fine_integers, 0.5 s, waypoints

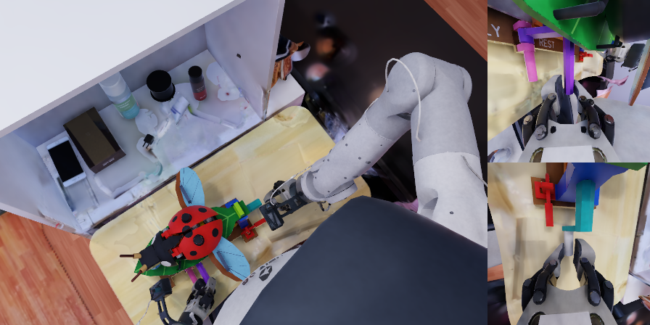R 277 -159 31, 25 49 -84, 96 -6 26, 16. L 194 102 66, 46 -70 -55, -4 -63 77, 18. Camera 131 39 1150, 25 -17 -95, -57 -82 0
27679,-15878,3140,-20153,-20266,-8134,1647,19356,10195,6576,21944,2126,5516,1800

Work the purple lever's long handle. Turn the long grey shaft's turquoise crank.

27697,-15868,3145,-20151,-20258,-8119,1336,19296,9687,6515,21967,2046,5527,1555
